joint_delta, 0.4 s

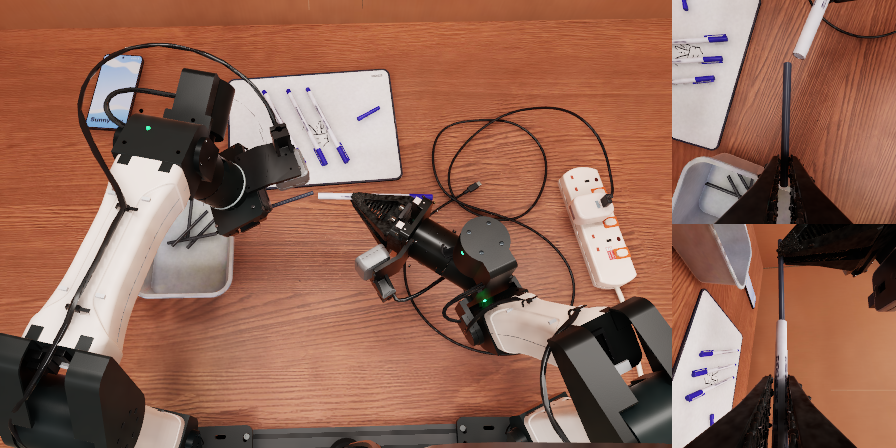R joints 25 90 20 66 -30 -89, 315 -17 175, 59 80 -6, 7 1 100, 8. L joints -14 93 81 -66 19 56, 311 115 182, 11 -37 -92, -95 -31 1, 4. Camera 7 24 905, 35 -1 -93, -3 -100 0

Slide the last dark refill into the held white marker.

R500500500500500500492 L487499503496500498496
